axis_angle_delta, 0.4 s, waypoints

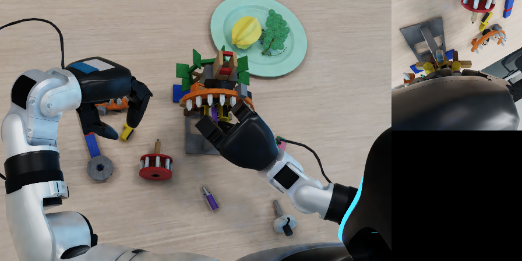R 298 44 127, 63 35 -69, 2 88 47, 13, tips -32 76 131, -33 95 124, -59 42 53. L 256 206 183, -50 -37 -78, 59 -81 0, 20, tips 24 70 118, 25 97 120, 54 44 49. Camera 6 210 728, 41 -20 -89, -6 -98 19

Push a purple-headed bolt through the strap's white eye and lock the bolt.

right position: 0.4 -0.1 0.1; rotation: 0.36 0.61 -0.71 0.7; gripper: 0.0; thumb: 0.0 0.0 0.0; index: 0.0 0.0 0.0
left position: 0.0 0.0 0.0; rotation: 0.30 0.94 -0.14 0.1; gripper: 2.6; thumb: 0.0 0.1 0.0; index: 0.0 0.0 0.0
